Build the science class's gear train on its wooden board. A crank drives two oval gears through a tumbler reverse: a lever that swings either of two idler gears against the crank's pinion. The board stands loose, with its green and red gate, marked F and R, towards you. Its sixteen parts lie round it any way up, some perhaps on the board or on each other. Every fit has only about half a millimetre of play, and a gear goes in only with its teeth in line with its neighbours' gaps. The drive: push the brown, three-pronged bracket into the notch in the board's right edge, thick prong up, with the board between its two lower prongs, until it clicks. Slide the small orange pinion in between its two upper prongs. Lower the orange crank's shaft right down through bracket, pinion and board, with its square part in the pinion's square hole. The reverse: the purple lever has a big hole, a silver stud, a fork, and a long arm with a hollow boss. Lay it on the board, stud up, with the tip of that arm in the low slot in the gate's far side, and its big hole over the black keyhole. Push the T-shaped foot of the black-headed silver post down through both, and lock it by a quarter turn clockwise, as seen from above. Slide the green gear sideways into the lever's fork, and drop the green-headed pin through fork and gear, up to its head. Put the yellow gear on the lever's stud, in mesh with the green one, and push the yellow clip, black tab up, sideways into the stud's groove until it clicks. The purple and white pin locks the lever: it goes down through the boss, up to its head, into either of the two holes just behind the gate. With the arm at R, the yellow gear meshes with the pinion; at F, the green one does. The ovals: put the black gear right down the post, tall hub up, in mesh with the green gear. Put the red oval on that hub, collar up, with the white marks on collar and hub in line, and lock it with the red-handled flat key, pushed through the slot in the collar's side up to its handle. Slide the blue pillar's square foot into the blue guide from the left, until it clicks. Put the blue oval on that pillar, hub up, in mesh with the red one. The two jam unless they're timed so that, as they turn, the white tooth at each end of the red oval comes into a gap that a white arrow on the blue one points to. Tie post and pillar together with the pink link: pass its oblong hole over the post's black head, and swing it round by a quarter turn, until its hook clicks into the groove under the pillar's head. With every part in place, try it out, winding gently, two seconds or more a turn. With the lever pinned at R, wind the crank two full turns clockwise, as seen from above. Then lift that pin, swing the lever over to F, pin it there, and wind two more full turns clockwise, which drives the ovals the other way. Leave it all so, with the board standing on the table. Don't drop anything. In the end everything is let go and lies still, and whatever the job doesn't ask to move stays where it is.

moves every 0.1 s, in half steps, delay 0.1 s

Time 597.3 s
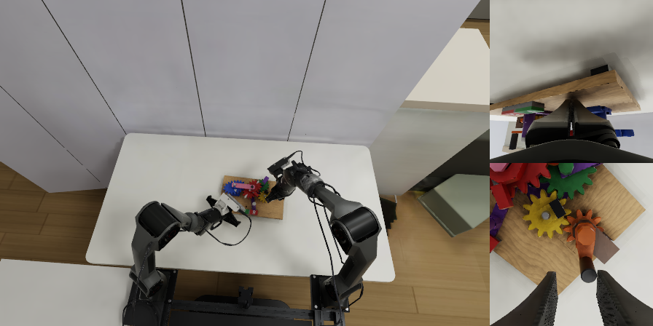C561 R534749354491599513579499561030 L490769351548567556425498566000

R508504503 L490534478490502508500
R510504504 L485544471486502512500
R508504503 L480552464483502515500
R506502503 L478556462481502515500
R502502500 L475560459479502517500
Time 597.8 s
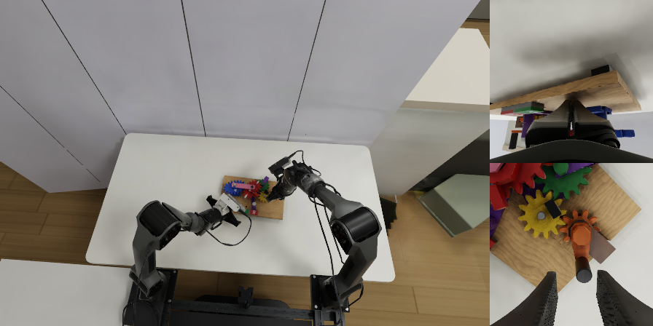C561 R535749355492599513580499560030 L490769351548567557425498566000

L473562457479502519500
L469566454476502520500
L468570450476504520500
L464574447474502522500
L463578445474502524500
L463578445472502524500
L463578445474504524500
L463578445474504524500
L462578447474504524500
L464576447474504524500
L462576447474502524500
L462576447474502524500
L463578445472504524500
L463578445472502524500
R502510500 L462578447472502524500
R506518501 L462578447472502524500
R506522503 L463578445474504524500
R506522503 L463578445474504524500
